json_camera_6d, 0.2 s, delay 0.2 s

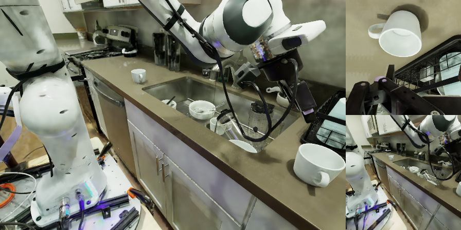R 327 -2 420, 53 83 20, 28 -39 88, 88. Camera 368, -1 -86 -51
{"arm": {"position": [0.327, -0.002, 0.420], "rotation": [-0.803, 0.405, 0.438, 0.282, -0.389, 0.877], "gripper": 0.088}}

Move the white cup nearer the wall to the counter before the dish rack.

{"done": true}
